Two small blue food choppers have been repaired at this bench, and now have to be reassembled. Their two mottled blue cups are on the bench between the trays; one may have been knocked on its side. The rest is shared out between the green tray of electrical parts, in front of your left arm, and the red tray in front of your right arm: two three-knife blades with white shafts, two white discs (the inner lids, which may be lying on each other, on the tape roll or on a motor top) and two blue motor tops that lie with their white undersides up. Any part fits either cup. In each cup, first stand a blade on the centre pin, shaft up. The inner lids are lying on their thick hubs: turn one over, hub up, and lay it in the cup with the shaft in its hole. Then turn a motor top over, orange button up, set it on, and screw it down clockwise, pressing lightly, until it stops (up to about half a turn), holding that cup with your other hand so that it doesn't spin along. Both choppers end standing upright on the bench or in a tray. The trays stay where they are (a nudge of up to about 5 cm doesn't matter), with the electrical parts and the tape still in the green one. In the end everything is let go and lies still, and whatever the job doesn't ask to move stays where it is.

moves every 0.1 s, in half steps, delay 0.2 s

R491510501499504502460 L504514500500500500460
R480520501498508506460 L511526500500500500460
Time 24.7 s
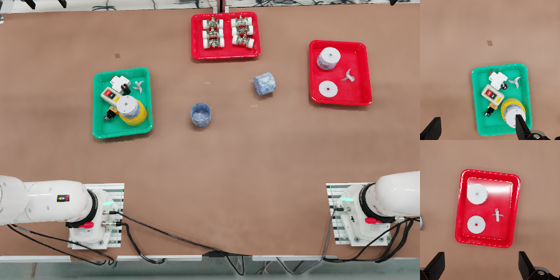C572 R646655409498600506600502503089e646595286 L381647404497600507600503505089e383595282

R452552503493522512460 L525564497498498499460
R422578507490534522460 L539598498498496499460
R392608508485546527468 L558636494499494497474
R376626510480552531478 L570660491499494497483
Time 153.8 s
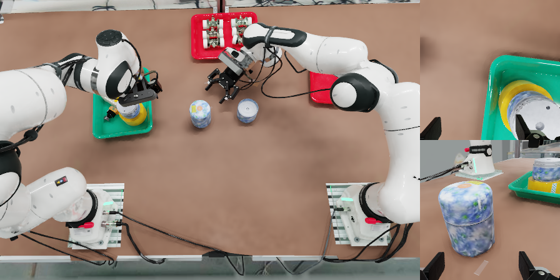C572 R499745382428533439440514579089e615658344 L427726367501600497406500465089e397595274

R614350465411582481500 L417488498504466501500e512500464
R618358462406578488500 L459488495504480501500
R615366463402576492500 L485486494504486500500
R607378466405568498500 L498486493504492501500
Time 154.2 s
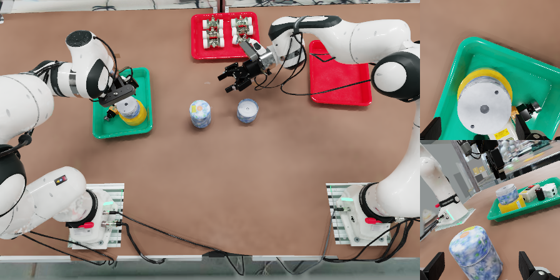C572 R510724384408515463476552582089e630635340 L411727368500600498414499449089e398595270

R601388466409562502500 L503484493504494501500
R581410467428546502500 L504484491504494501500
R566430468447534503500 L503484493504494501500
R546454470468520500500 L501486492
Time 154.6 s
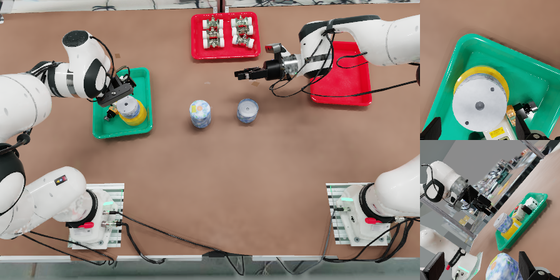C572 R522708384400501490495584555089e640620331 L410727368500600498415499448089e398595269

R531470475481512499500 L498488493
R521480480487508499500 L497492492
R517482485491508501500 L498496495
R517482485492506499500 L500500496
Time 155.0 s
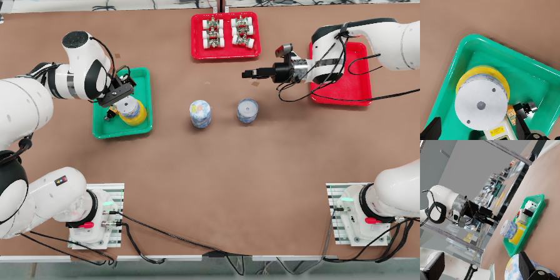C572 R526705382400500496498589545089e642614325 L411725368500600500416500446089e400595267

R517482485494506500500
R517484485494504498500 L503504499
R514486486
R510490491 L504502501
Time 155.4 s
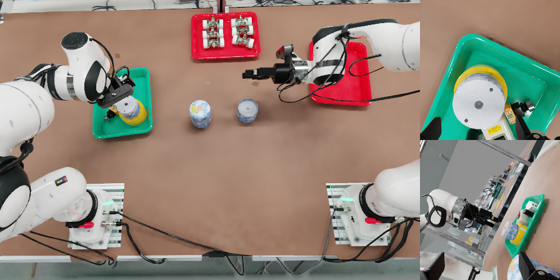C572 R527704382400499498498591542089e642612323 L410724367499600501416500445089e401595265

R504494495 L504502501
L503502503
R497500503 L503502503
R496502505 L505502504
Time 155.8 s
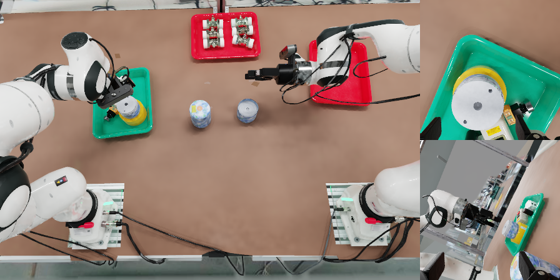C572 R529702380400501499500591542089e642610320 L410724367499600500416499445089e401595265

R496504505 L505502504
R496504505 L505502504
R496504505 L505502504
R496504505 L503500503
R496504505
R496504505
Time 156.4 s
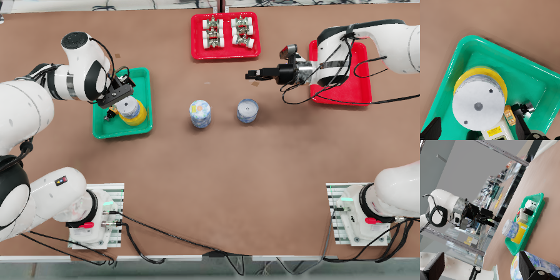C572 R529702380400501499500591542089e642610320 L411725367500600500416500445089e400595266

R496504505
R496502505
R496500505
R496500505
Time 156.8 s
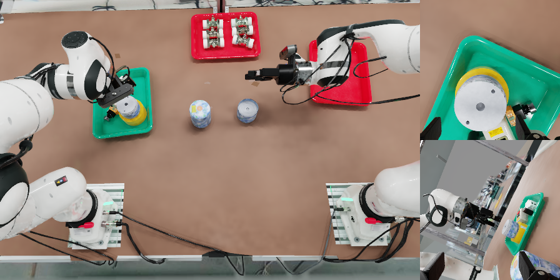C572 R529703380400500499500591541089e642610320 L411725367500600500416500445089e400595266

hold
hold
hold
R500502496
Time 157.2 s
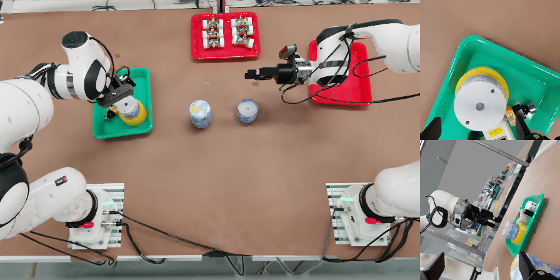C572 R528702381400500499499591541089e642610321 L411725367500600500416500446089e400595266

R500502496
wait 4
L499510502
L500520504
L502534505
L503546508
L503556508
L506562507
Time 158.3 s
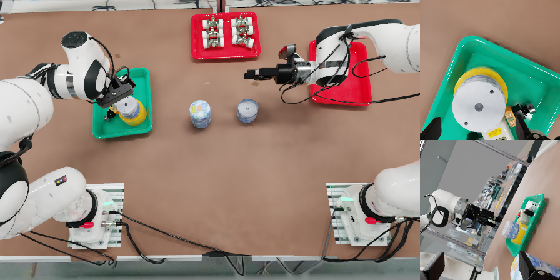C572 R528702381400500499499591542089e642611321 L410726367500600499416499446089e399595269

L507560505
L509554504
L509548504
L509542504
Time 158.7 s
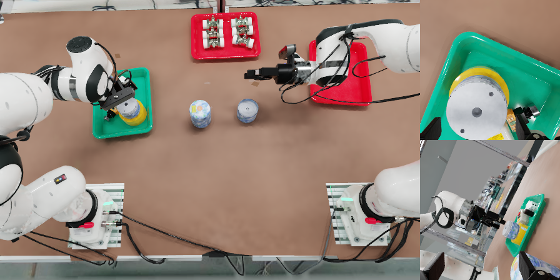C572 R528702381400500499499591542089e642611321 L410733368500600498415499447089e395595275

L510534502
L510528502
L510520502
L508516501
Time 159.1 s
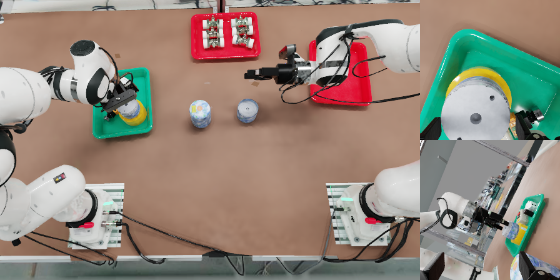C572 R528703381400500499499591542089e642611321 L410737368500600498415499447089e392595280

L508512501
L508512501
L508512501506498502460
L508512501506498502460
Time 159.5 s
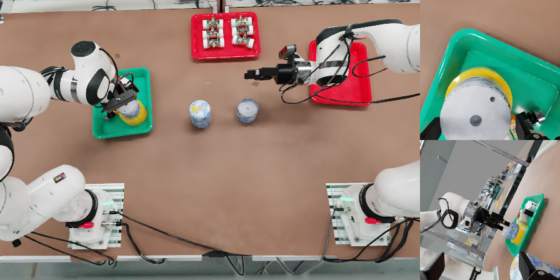C572 R528703381400500499499591542089e642611321 L410738368501600497415499447089e391595281

L509510499504498500460
L508510497501498498460
L508510497501500498460
L507510494501500498460
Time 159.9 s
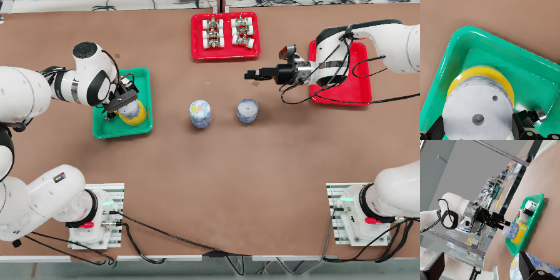C572 R528703380400500499499591542089e642611321 L410738369499600499416499446080e391595281

L507510494
L507510494
L507510494
L507510494
L507510494
L507510494
L507510494
L507510494
L507510494
L507510494
L507510494
L507510494
L507510494
L507510494
L507510494
L507510494
L507510494
L507496494
L507482494
L512448496501496496490
L517416496500494496490
L540402501499480485490
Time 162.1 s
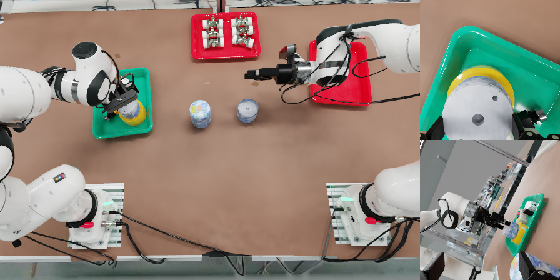C572 R528703380400500499499591542089e642610321 L411737368501600499417501445080e392595279

L564398507500466477490
L601410511495444462490
L631426512490428447490
L651438513479418438490
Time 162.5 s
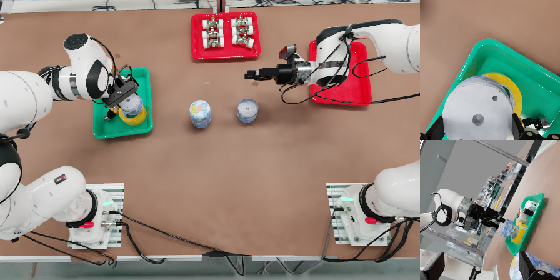C572 R528703380400500499499591542089e642610321 L418728369513599499427509432080e396595273

L661442517471414431490
L666444519459416428490
L673446524452418424490
L676446527442422422490
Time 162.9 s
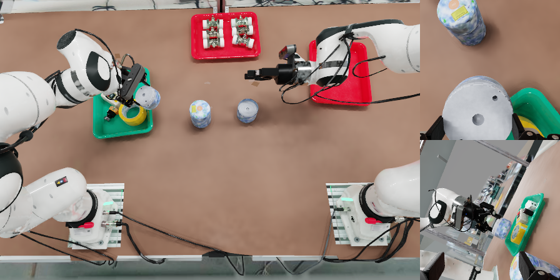C572 R528703380400500499499591542089e642610321 L439721370542591501469516406080e396595273

L676446531437428420490
L678446532428434419490
L679444535424440419490
L679444537418448419490
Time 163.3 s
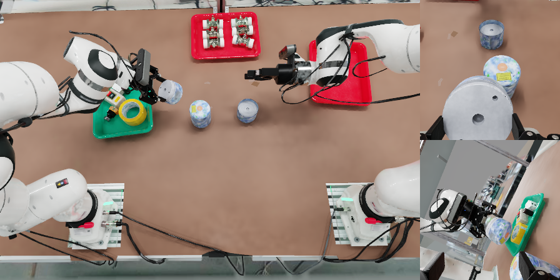C572 R528703380400500499499591542089e642610321 L462716372571570501511491401080e391596283

L681442537416454418490
L680440539411460419490e464574655
L677440542408466417490e473592659
L658446541415476426490
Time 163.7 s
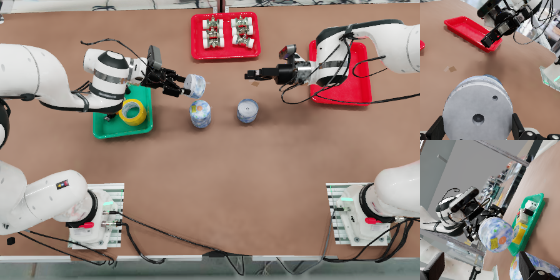C572 R528703380400500499499591542089e642610321 L486711374592540500524445420080e384602301

L638454542424484435490
L598462542447490449490
L565468538465492463490
L536472533481494476490
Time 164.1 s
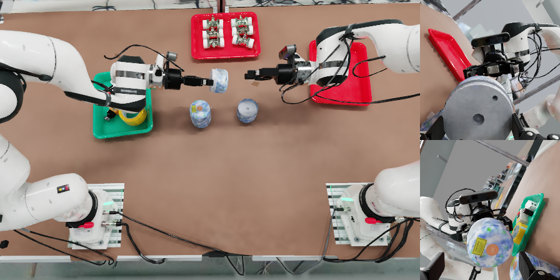C572 R528703380400500499499591542089e642610321 L507706376599510499508413451080e381613319

L520470525491494486490
L514468518497496490490
L514468514499496491490
L513468511501496492490
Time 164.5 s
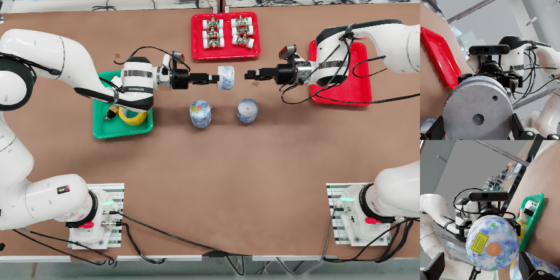C572 R528703380400500499499591542089e642610321 L510707379600503500503409458080e380620326

L513470511500498494490
L510478508
L505486504
L501492503
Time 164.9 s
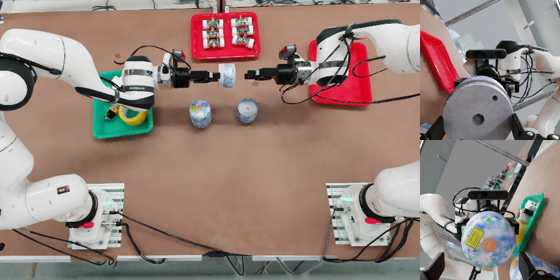C572 R528703380400500499499591542089e642610321 L511704380600500501500409458080e380620326

L496496499
L496498499
L495500496
L498502495
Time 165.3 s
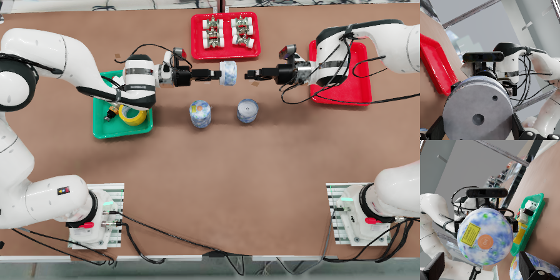C572 R528703380400500499499591542089e642610321 L512702381600500501500409458080e381620325

L498504495
L498504493
L498504495
L497502497
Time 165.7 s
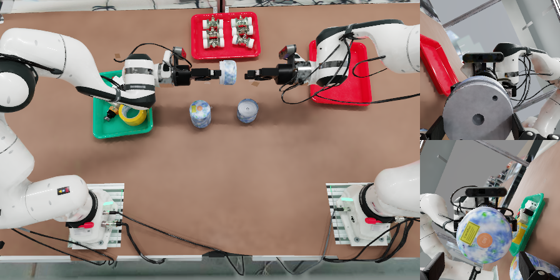C572 R528703380400500499499591542089e642610321 L512702381600500501500409458080e382619325

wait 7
R492500505500500504500
R483500511500500506500
R475502514502500507500
R469504518501502509500
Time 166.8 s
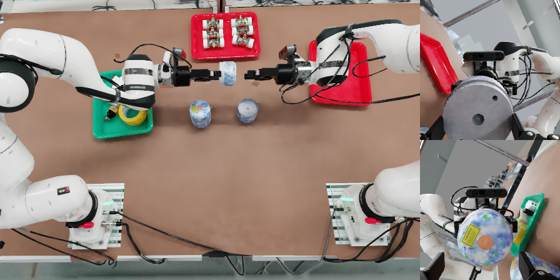C572 R528702380400500498499591542089e642610321 L511703380600500501501409458080e382619324

R464504521501502509500
R458506525499504508500
R456506526500504506500
R453508527500506506500
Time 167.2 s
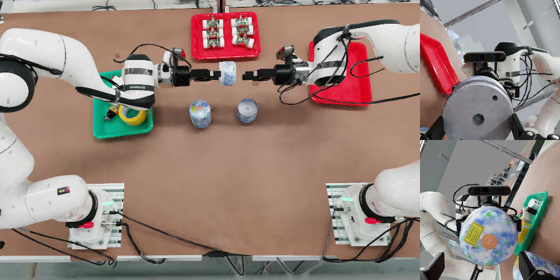C572 R525702379400499496497591542089e641611322 L511703380600500501501409458080e381619324

R452508529500506504500
R451510528500506504500
R451510528500506504500
R448510529500508504500
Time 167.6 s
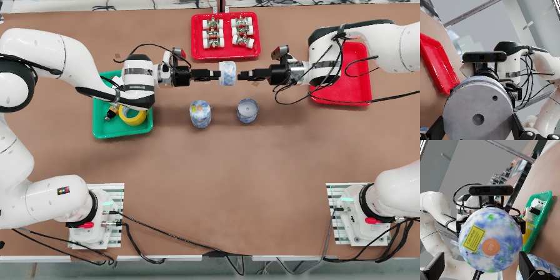C572 R520701379400498496496591542089e639612323 L511703380600500501501409458080e381619324

R451510528500508504500
R453508527500508504500
R458506525500506506500 L506500496
R464504522502504507500 L508498495
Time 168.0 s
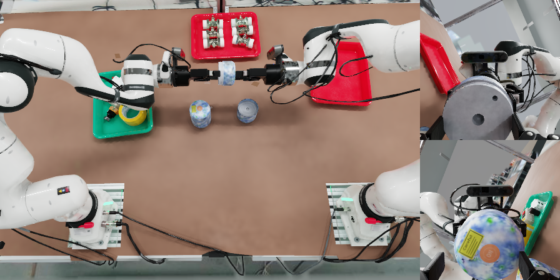C572 R517702379400499497498591542089e638613324 L510703381600500502501409458080e381619324

R466502521502504507500 L511498494
R467502519502504507500 L511498494
R469502518502504507500 L508500495
R469502518502504507500 L508502497
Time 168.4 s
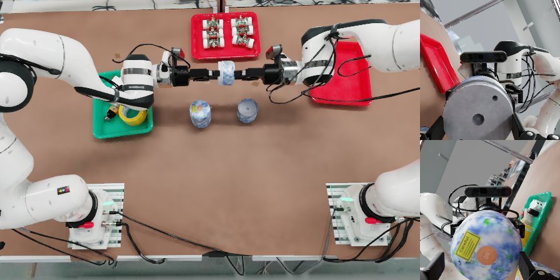C572 R516702380400499497498591542089e638614325 L510703381600500501501409458080e381619324

R475504516502504507500 L504506501
R486508514500504504500 L498508506
R498512512 L495510509
R507512509 L494508510
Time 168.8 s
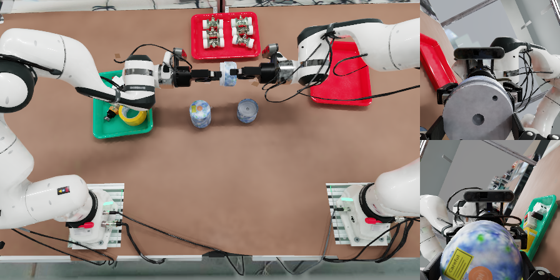C572 R511701381400496497495590543089e637616327 L512702379600499500499409458081e381619324

R511508504 L497506507
R510504502 L500502504
R511502500
R511500500
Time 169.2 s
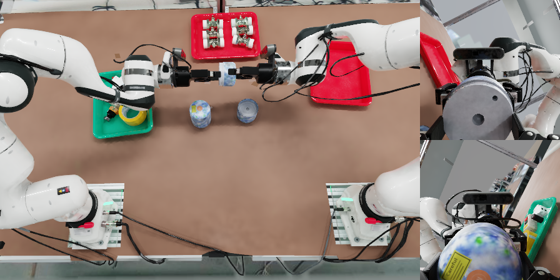C572 R511702382400495498495591542089e637618329 L511703380600501501501409458080e381619324

R511500500
R510500497 L501498503
R508500497 L502496501
R508500495
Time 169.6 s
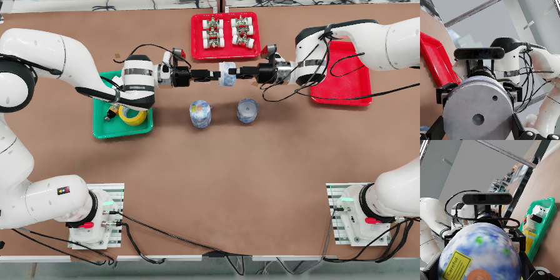C572 R511703383400495499495591542089e637617329 L511703380600501501501409458080e381619324

R507500494
R507500494
R507500494
R504500495
R501500496
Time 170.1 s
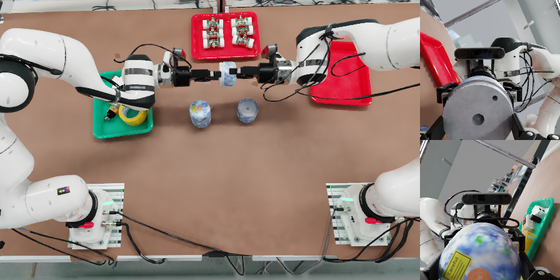C572 R512703383400496499496590542089e638617328 L511703380600501501501409458080e382619324

R498498495
R497498497
R497498497
R497498497
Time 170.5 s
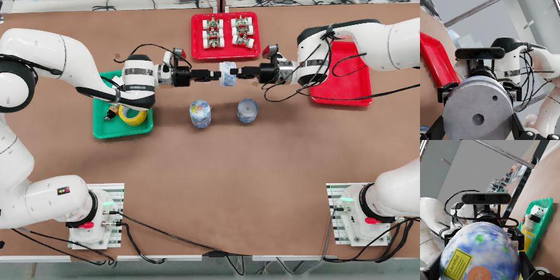C572 R513702382400496499496590543089e638617328 L512703380600500501501409458080e382619324

R497498497
R497498497
R497500497
R497500497
R497500497
R497500497
R497502497
R497502497498500499460
R496502499498500499460
R498502499498500499460
R498502499498500499460
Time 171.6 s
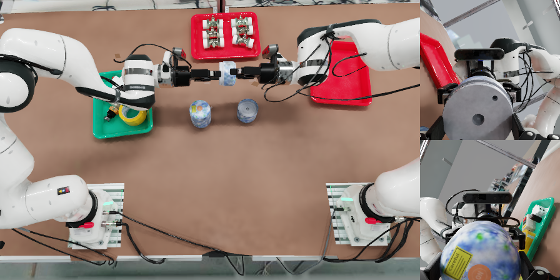C572 R512702382400496499496590542087e638617328 L511703380600500501501409458080e382619324

R498502499498500499460
R498502499498500499460
hold
hold
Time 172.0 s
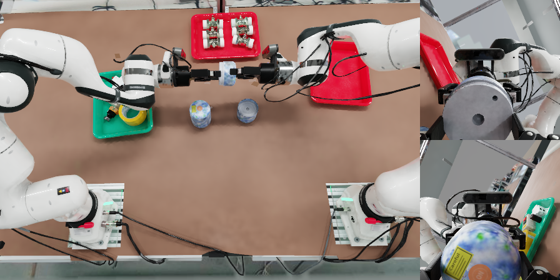C572 R512702382400496499496591542087e638617328 L511703380600500501500409458080e381619324

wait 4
L500500500500500500514
L500500500500500500509
L500500500500500500509
L500500500502500501507
R500496504 L500506500
